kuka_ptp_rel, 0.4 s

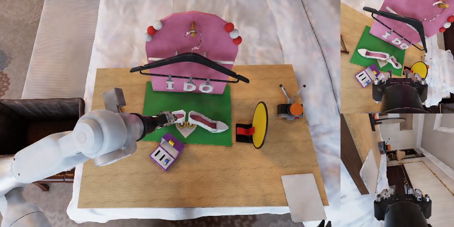R joints 56 -32 -165 108 -10 -23 83, 231 -473 175, 93 -36 8, -11 -8 99, 30. L joints -9 -37 15 -127 -167 1 -88, 442 81 406, 48 -39 -79, 24 -80 54, 39. Camera 167 26 1077, 40 8 -91, 14 -99 -2

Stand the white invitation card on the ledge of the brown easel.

R: PTP_REL {A1 0.95, A2 -7.58, A3 0.73, A4 -7.52, A5 -12.95, A6 3.68, A7 -5.10}
R: GRIP(30.1)
L: GRIP(39.5)
